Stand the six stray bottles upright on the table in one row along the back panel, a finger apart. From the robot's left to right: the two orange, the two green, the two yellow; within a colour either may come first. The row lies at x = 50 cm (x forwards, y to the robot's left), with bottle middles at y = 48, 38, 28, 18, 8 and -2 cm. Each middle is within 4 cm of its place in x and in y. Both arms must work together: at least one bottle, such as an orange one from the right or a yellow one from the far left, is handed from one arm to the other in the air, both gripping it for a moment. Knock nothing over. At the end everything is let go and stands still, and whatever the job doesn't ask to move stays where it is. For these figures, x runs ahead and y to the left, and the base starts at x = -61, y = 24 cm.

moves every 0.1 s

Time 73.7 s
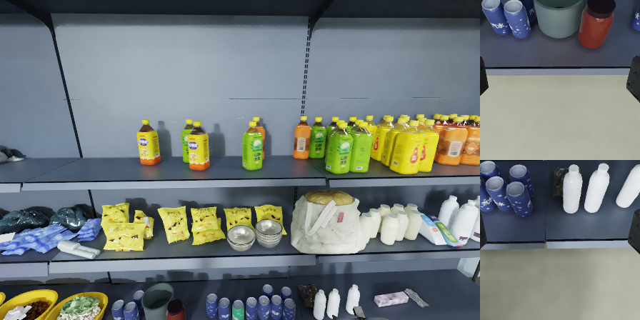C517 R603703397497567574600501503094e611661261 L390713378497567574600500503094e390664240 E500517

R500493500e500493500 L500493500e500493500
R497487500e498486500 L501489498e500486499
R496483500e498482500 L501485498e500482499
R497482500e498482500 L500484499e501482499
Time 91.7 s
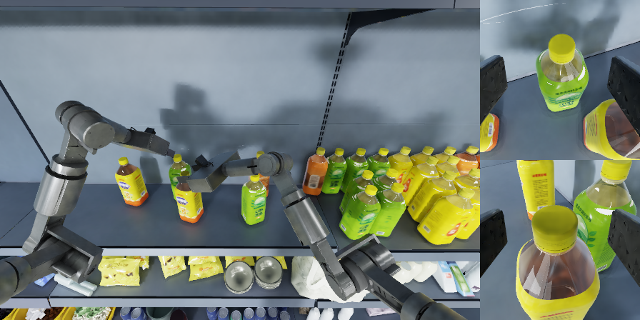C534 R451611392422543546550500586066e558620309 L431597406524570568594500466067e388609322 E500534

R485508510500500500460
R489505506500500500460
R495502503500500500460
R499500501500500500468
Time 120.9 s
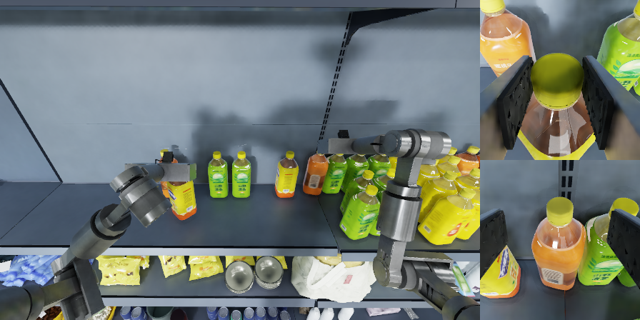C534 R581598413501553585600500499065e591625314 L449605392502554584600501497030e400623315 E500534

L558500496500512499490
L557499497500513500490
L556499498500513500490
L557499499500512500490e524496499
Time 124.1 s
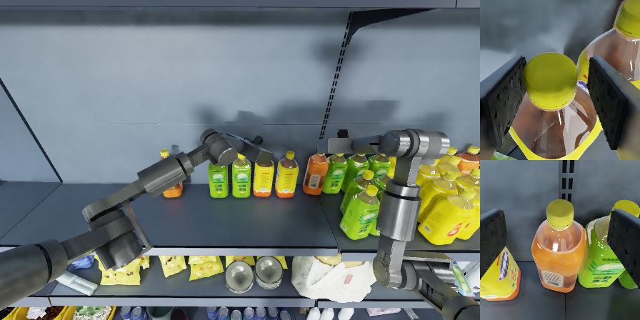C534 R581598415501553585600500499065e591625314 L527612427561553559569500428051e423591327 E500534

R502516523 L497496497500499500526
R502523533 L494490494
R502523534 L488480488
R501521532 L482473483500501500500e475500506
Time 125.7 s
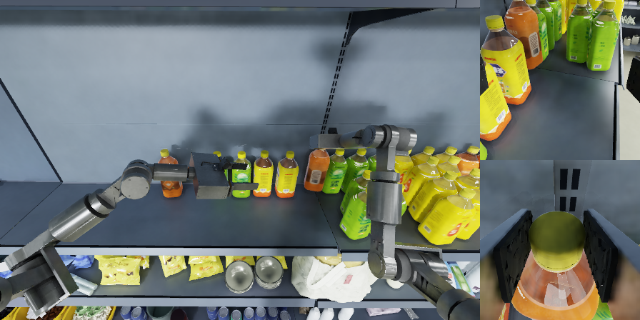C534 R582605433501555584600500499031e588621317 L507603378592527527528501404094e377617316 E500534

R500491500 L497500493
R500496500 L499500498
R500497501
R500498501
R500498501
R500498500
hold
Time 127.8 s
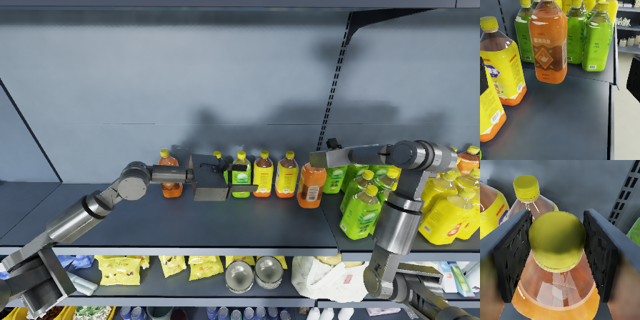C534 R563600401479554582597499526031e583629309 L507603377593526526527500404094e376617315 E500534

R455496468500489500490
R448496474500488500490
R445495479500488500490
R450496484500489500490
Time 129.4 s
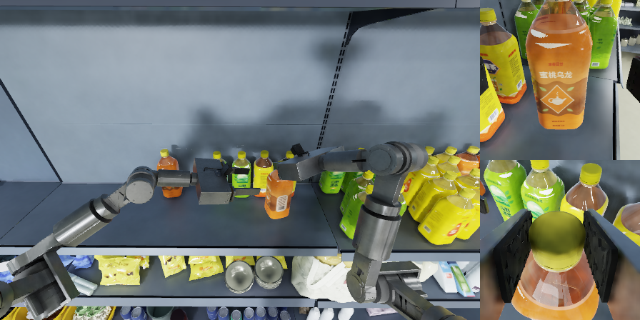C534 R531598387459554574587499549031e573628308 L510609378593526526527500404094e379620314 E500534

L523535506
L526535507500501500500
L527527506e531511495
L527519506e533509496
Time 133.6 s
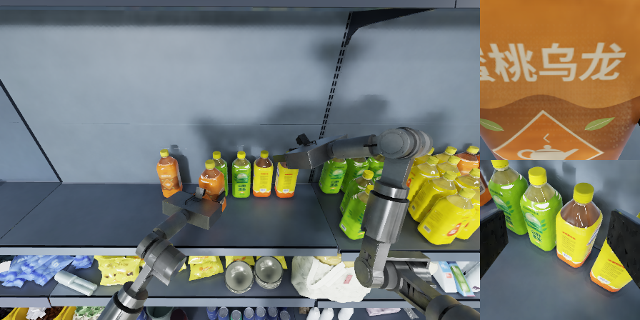C534 R534593393452553570583500557065e578623313 L472632395535527590593500464074e415657268 E500534

L458501515501482501490
L460501517500482500490
L464501518500483500490e507495507
L466500519500484500490e497494515
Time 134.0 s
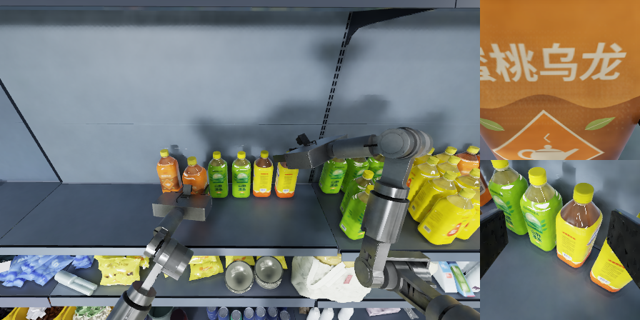C534 R534593393452553570583500557065e578623313 L456633402511527596599499489074e420656267 E500534

L473499519501488502490
L482498517500492501490
L492499523500496500490e483491528
L497499530e473488537
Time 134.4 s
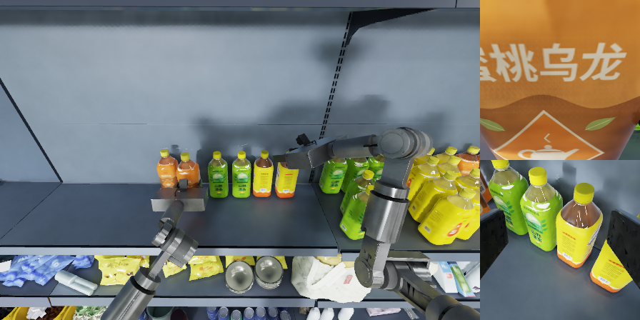C534 R534593393452553570583500557065e578623313 L449634411501528596600499499074e417653276 E500534

L498499537
L500500541
L501505533e485484529
L501510524e481488523
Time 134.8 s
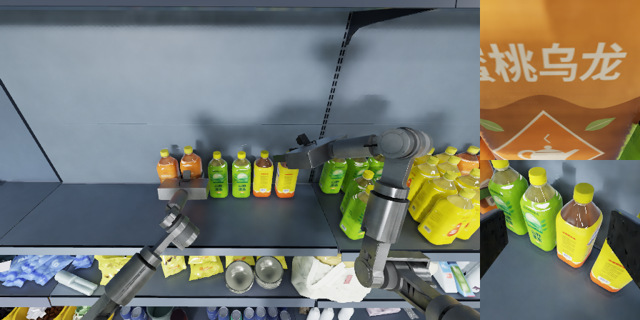C534 R534593393452553570583500556065e579623313 L449636425501527596600499500074e411647287 E500534

L499515513
L499518505
L500515501
L500510500e488499504
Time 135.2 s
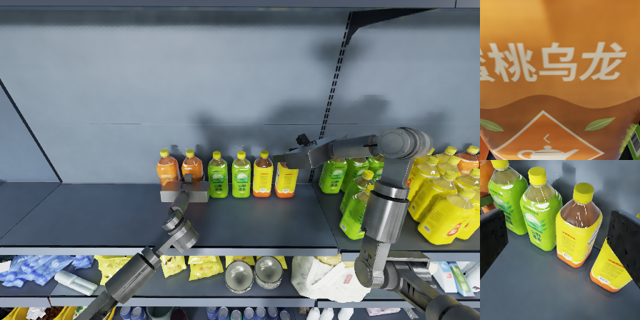C534 R534593393452553570582500557065e578623313 L449641427501526597600500499074e408647289 E500534

L500505500e488498505
L499502500
hold
hold
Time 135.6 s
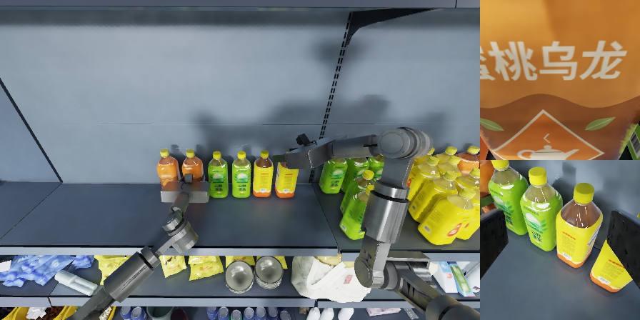C534 R534593393452553570583500557065e579623313 L450641428501525597600500499074e406646290 E500534

L500501499500500500514
L500501499500500500511
L499499494500500500507
L499496489e489501500
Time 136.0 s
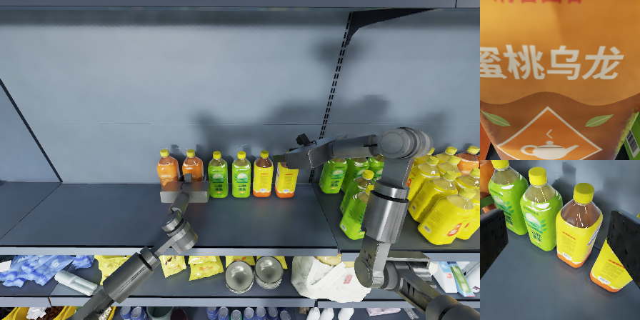C534 R534593393452553570583500557065e579623313 L450641426501525597600499499086e405647289 E500534

L500494476e487506493
L499491465
L499490460
L498489461
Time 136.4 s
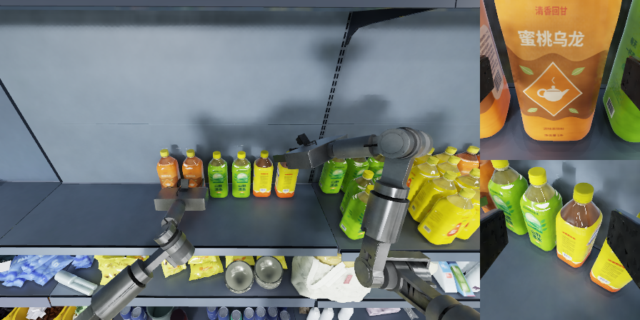C534 R534593393452553570583500557065e579623313 L450636412501525597600499499086e402651284 E500534

L499480467
L500472473
L500466477e501496507
L500464479e503494511
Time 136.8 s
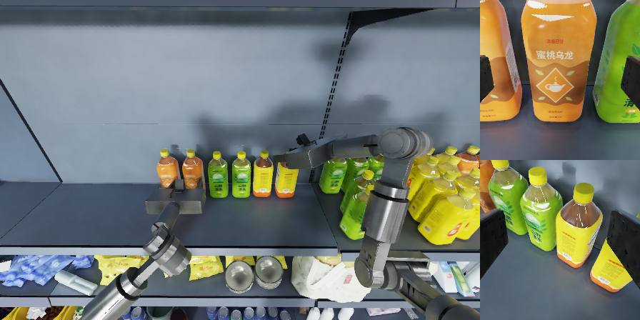C534 R534593393452553570583500557065e579623313 L449625400501526597600499499086e402652281 E500534

L500473486
L500484492
L500493496
L500498499
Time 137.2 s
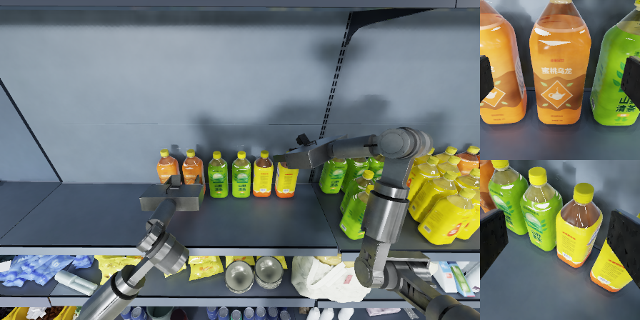C534 R534593393452553570583500557065e579623313 L449619397501526597600499499086e404651283 E500534

hold
hold
hold
hold
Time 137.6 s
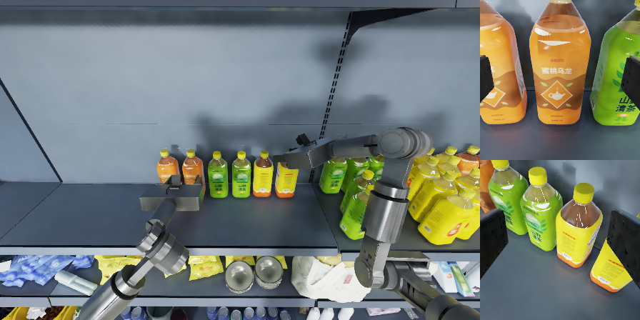C534 R534593393452553570583500557065e579623313 L449619397501526597600499499086e404651283 E500534

hold
hold
hold
hold
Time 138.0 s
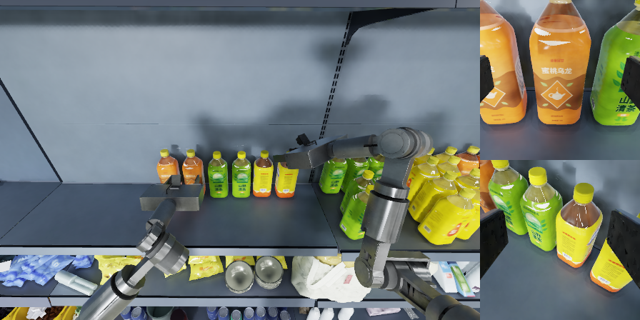C534 R534593393452553570583500557065e579623313 L449619397501526597600499499086e404651283 E500534

hold
hold
hold
hold
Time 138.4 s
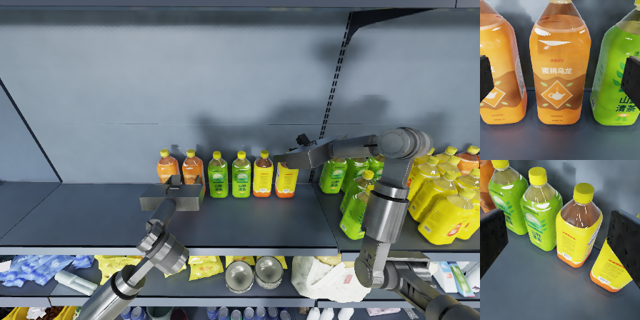C534 R534593393452553570583500557065e579623313 L449619397501526597600499499086e404651283 E500534

done
